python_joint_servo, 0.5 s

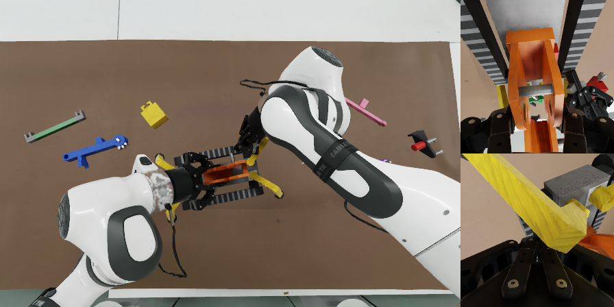R joints 7 39 19 -84 25 109 108, 560 -27 59, -38 45 -81, -91 -3 42, 0. L joints 7 0 -47 -134 -69 155 -73, 478 32 128, 19 -64 -74, 98 17 10, 44. Camera 462 0 748, 11 0 -99, 0 -100 0
right.servo_j([0.119, 0.683, 0.333, -1.469, 0.436, 1.906, 1.877])
right.gripper.move(0.000)
left.servo_j([0.125, 0.007, -0.820, -2.336, -1.210, 2.704, -1.277])
left.gripper.move(0.044)

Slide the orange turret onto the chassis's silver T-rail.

right.servo_j([0.124, 0.700, 0.323, -1.498, 0.426, 1.954, 1.858])
left.servo_j([0.137, 0.004, -0.832, -2.339, -1.215, 2.703, -1.274])
left.gripper.move(0.053)
